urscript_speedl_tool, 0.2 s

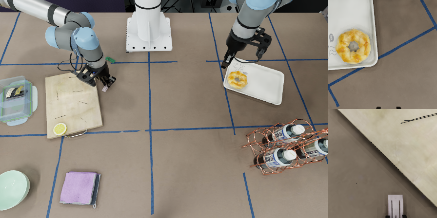R -257 794 490, 0 100 -1, -89 0 46, 20. L 286 605 488, 1 100 0, -45 0 -89, 24. Camera 810, 4 91 41, 100 -4 0

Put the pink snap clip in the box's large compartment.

speedl(in_tool([0.034, 0.048, -0.161, 0.00, 0.00, -0.10]), a=5) # right
rq_move(255) # right
speedl(in_tool([0.000, 0.000, 0.000, 0.00, 0.00, 0.00]), a=5) # left
rq_move(185) # left
